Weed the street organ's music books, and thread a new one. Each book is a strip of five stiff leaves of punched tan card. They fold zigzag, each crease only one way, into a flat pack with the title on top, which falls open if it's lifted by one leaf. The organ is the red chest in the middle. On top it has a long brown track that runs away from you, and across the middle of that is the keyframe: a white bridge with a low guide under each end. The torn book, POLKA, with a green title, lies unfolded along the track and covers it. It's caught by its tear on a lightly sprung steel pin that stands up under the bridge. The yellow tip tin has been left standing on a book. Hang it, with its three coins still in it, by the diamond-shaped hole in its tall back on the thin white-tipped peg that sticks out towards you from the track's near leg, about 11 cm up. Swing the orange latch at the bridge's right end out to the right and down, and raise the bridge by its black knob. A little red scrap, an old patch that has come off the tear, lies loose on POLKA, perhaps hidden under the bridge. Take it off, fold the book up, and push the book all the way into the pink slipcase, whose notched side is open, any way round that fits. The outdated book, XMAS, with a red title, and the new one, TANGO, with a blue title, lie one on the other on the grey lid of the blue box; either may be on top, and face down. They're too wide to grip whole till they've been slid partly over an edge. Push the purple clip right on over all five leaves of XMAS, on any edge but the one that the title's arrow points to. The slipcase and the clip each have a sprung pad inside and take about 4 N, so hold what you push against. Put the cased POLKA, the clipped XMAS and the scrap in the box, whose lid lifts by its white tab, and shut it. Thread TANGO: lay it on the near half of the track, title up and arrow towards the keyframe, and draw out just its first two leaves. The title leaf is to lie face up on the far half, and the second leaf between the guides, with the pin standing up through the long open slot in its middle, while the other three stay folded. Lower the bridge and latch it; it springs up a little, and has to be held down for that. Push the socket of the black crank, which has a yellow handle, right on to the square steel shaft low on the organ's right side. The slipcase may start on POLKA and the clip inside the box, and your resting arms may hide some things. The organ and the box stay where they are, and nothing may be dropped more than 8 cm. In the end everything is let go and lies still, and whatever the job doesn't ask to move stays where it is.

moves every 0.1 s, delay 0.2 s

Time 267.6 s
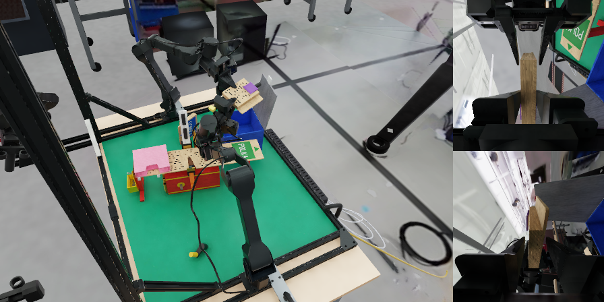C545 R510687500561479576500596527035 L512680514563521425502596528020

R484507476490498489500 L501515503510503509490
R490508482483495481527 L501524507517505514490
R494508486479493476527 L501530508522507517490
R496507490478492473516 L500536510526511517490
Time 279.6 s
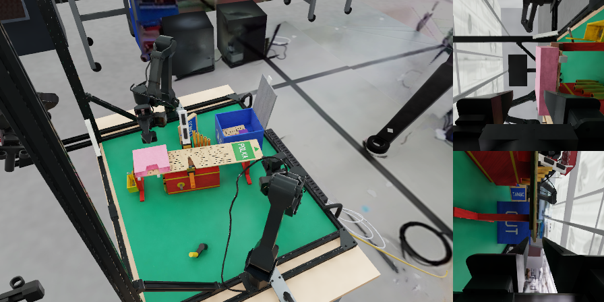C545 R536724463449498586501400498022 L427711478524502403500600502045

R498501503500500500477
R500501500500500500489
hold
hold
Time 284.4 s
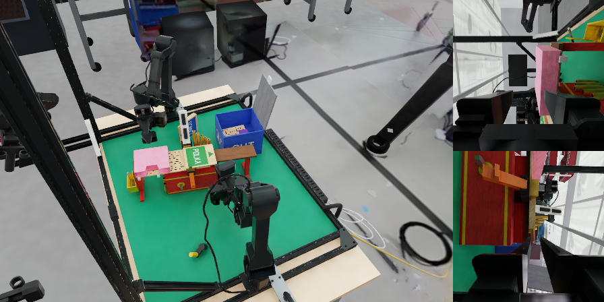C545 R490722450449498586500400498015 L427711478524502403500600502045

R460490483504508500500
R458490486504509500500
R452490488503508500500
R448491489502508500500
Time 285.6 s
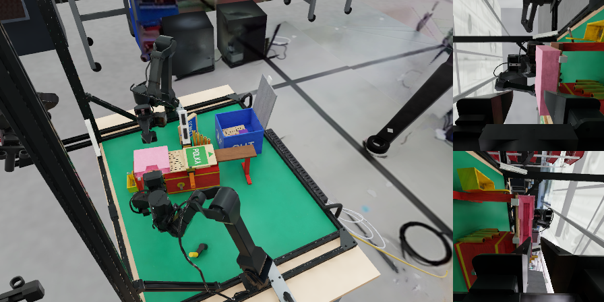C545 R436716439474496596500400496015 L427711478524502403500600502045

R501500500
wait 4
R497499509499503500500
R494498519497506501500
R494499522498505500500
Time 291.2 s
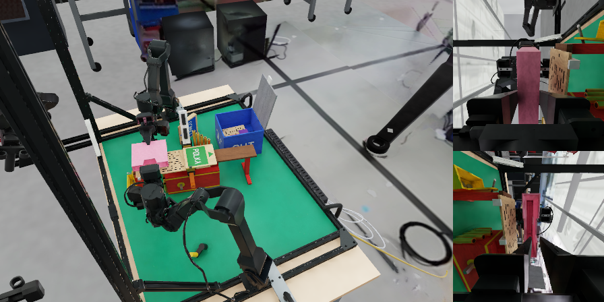C545 R439710438481497598501400497016 L430712467520500402501600500029

R562520505502500498500
R560518508500500497500 L499489501500499500490
R558517510498500497500 L499480503501498501490
R537514517496500500500 L499467507501496502490
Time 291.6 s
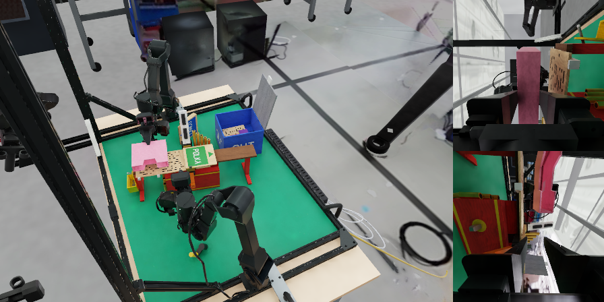C545 R464718440481494598500400494027 L430711467520500402501600500029

R517511522496499503500 L500460511501495503490
R503505515498498502500 L500457513501496502490
R501502505 L501459513501496502490
L500468511501497501490
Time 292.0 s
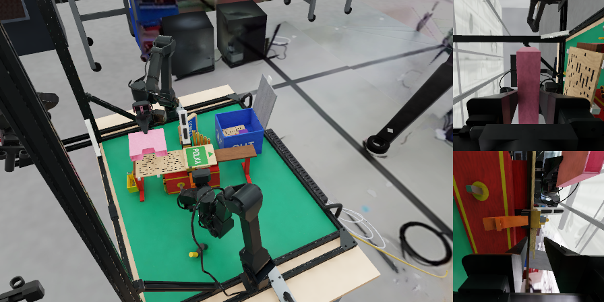C545 R477723446481498598501400498027 L429698470525502403499600502029

L500476509501498501490
L501488505
L500495502
hold
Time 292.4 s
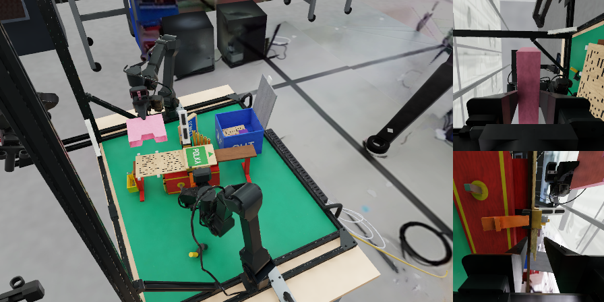C545 R477723447480498598501400498027 L429687474528504404498600503029

hold
R498500509
R496499518
R495499521
R495500519
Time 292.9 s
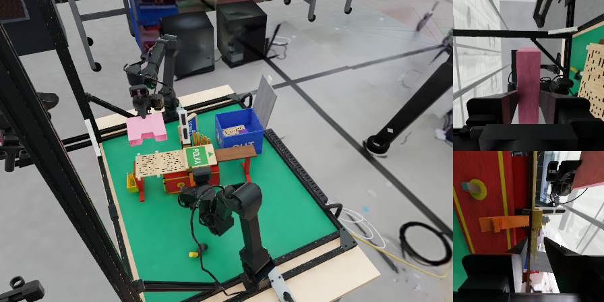C545 R477723449480498598501400498027 L429686474528504404498600503029

R497500511500500501472
R499501504500500500472
R499501500500500500485
R500500500500500500489
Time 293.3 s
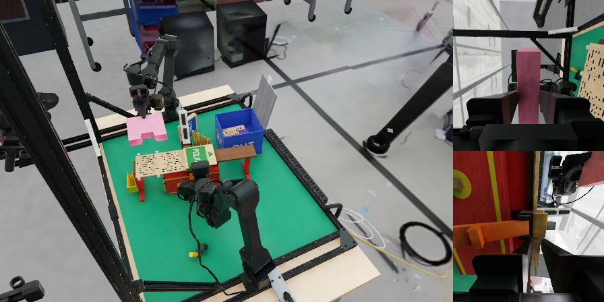C545 R475723455480498598501400499013 L429686474528504404498600503029

R500500500500500500488
R500500500500500500488
R499491500
R497482500
R494474499
R492471498
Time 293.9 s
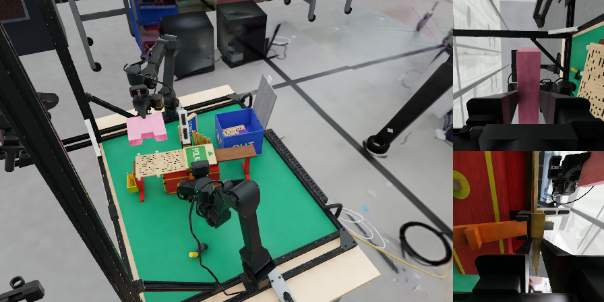C545 R475721455480499598501400499012 L429686474528504404498600503029

R487470497
R483468497
R478470496
R474472495
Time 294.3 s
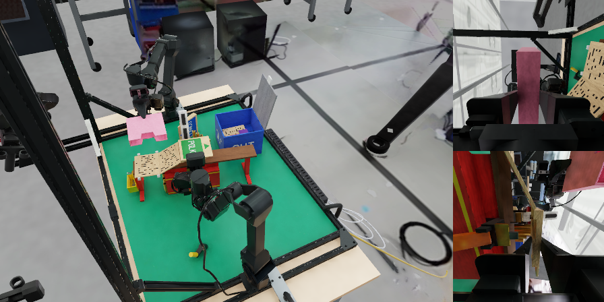C545 R471710454480499598501400499012 L429686474528504404498600503029

R471477494
R468481493499499501490
R466488493
R465494493
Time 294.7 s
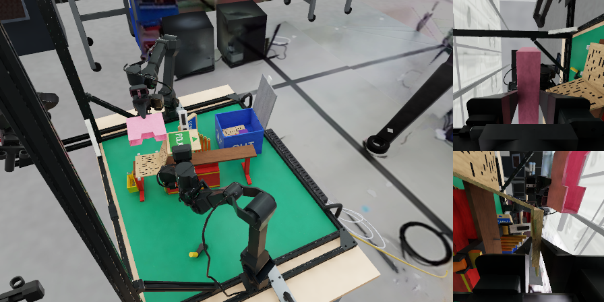C545 R460700452480499598501400499012 L429686474528504404498600503029

R464500492
R464505493
R466513493
R469518494
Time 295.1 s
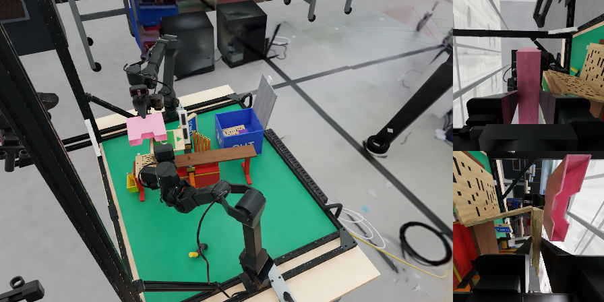C545 R446699449480499598501400499012 L429686474528504404498600503029

R475522495
R480524496
R486523497
R490521498
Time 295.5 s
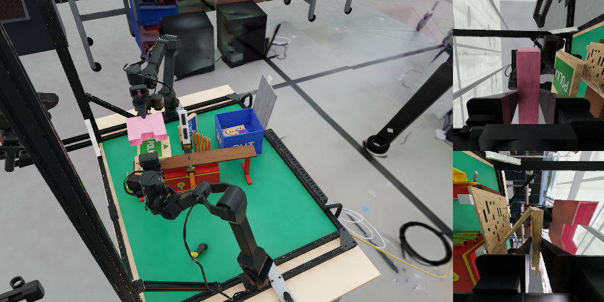C545 R435706447480499598501400499012 L429686474528504404498600503029

R494517499
R497516500
R498515500
R498514499
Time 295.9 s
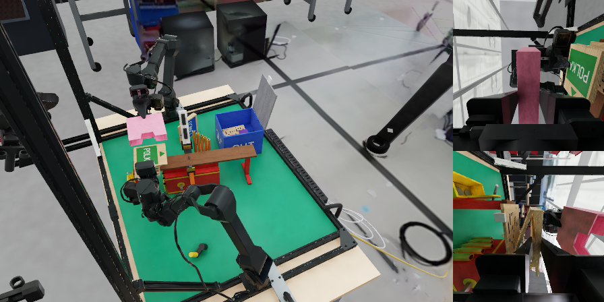C545 R431714446479499598501400499012 L429686474528504404498600503029

R499508500500501501514
R499505500500500500509
R500505500499500499506
hold
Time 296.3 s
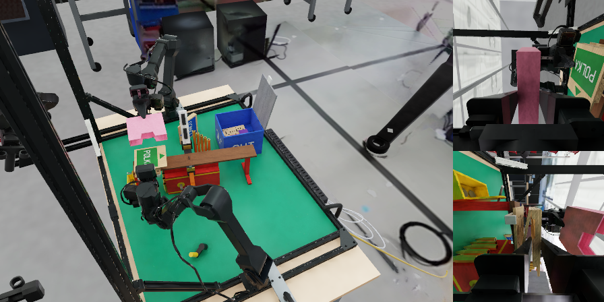C545 R430717446480498598502400498016 L429686474528504404498600503029

hold
hold
R502502492
R503502483
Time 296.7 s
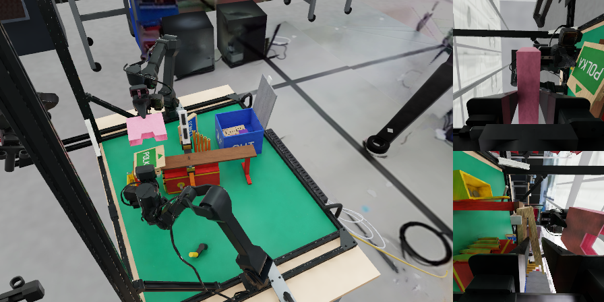C545 R430718446480498598501400499020 L429686474528504404498600503029

R505503480
R505504481
R506508488500500500514
R506512492500500500514
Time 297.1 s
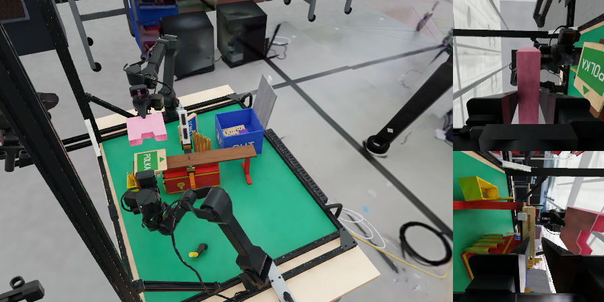C545 R432719440480499598501400499019 L429686474528504404498600503029

R504509497500500500509
R502503499
hold
hold
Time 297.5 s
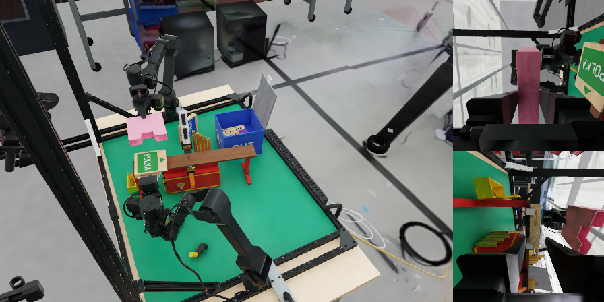C545 R434722437480499598501400499033 L429686474528504404498600503029

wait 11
R497499510
R495499521
R495500524
R495500521
R497500512500500500466
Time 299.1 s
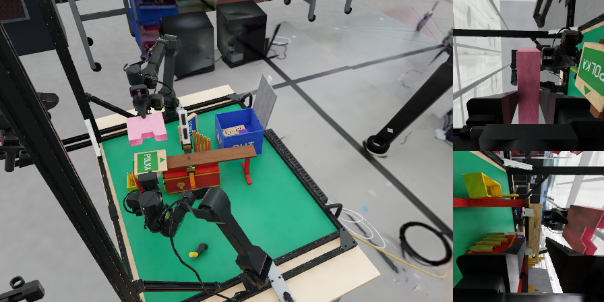C545 R433722442480499598501400499033 L429686474528504404498600503029

R499500504500500500466
R500501499500500500479
R500501499500500500481
R500500500500500500481
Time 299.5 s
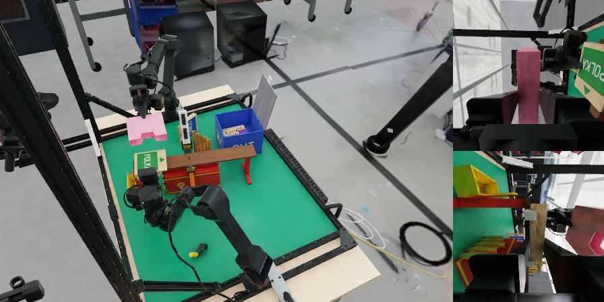C545 R432722447480499598501400499020 L429686474528504404498600503029

R500500500500500500481
R500491499
R500482499
R499477499
R500477500
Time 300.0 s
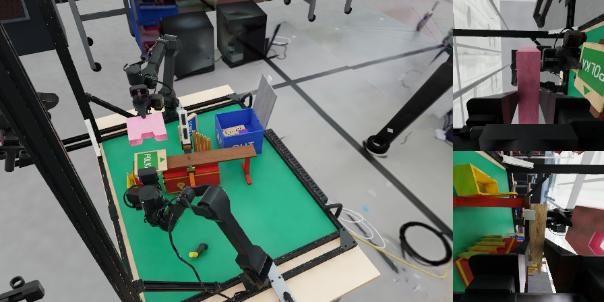C545 R432721447480499598500400499020 L429686474528504404498600503029

R500487500
R500495500
hold
hold
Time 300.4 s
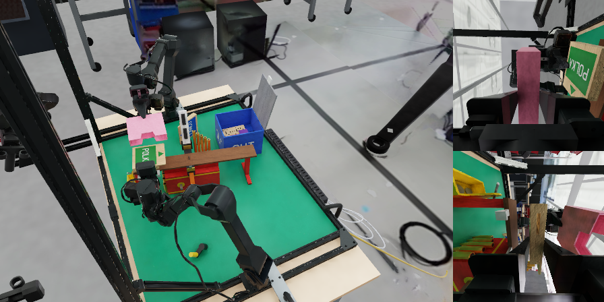C545 R431714446480499598501400499020 L429686474528504404498600503029

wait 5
R502492492
R505484484501499500490
R509474472503498500490
R512470466503497500490
R514471458501495500490
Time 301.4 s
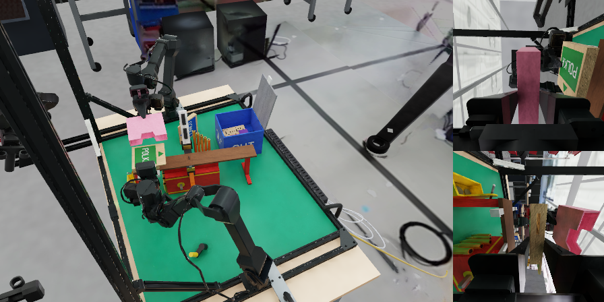C545 R433709442479498598501400498020 L429686474528504404498600503029

R514475454498493501490
R515472465499495501490
R516466478
R514470495501502502490
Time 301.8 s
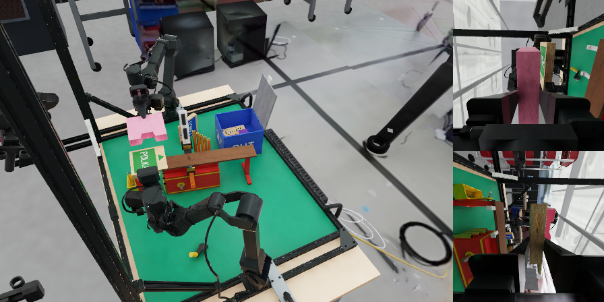C545 R438698425471497596502400497020 L429686474528504404498600503029

R509476505501502503490
R504488507
R501496502
hold
